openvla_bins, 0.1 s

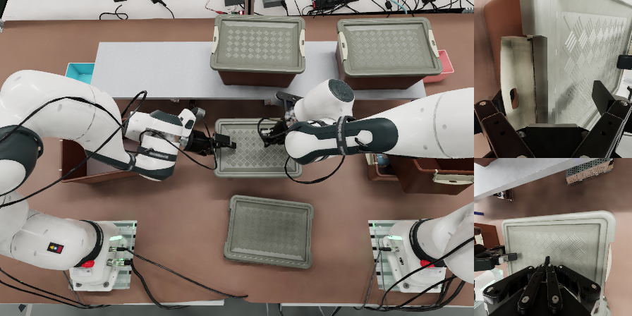R 101 -48 953, -39 30 87, 92 13 36, 0. L -31 -28 995, 78 20 59, 62 -26 -74, 88. Camera 1036, -3 -32 -95

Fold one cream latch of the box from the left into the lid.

128 128 128 128 128 128 0 128 128 128 128 128 128 255
